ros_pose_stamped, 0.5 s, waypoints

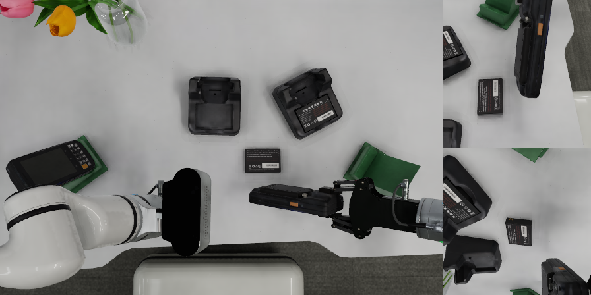R 276 -176 160, 16 79 -59, -98 5 -20, 33. L 269 30 154, -1 -42 -91, -100 3 -1, 60. Camera 296 -4 878, 10 -1 -99, -3 -100 0
right_pose: {position: {x: 0.2765, y: -0.1764, z: 0.1605}, orientation: {x: -0.645, y: 0.618, z: 0.240, w: 0.381}}
right_gripper: {position: 0.0325}
left_pose: {position: {x: 0.2687, y: 0.0295, z: 0.1544}, orientation: {x: 0.679, y: -0.702, z: 0.152, w: 0.153}}
left_gripper: {position: 0.0600}

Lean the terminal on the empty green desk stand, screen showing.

right_pose: {position: {x: 0.2849, y: -0.2435, z: 0.1721}, orientation: {x: -0.368, y: 0.840, z: 0.295, w: 0.267}}
right_gripper: {position: 0.0000}
left_pose: {position: {x: 0.2687, y: 0.0295, z: 0.1544}, orientation: {x: 0.679, y: -0.702, z: 0.152, w: 0.152}}
left_gripper: {position: 0.0608}
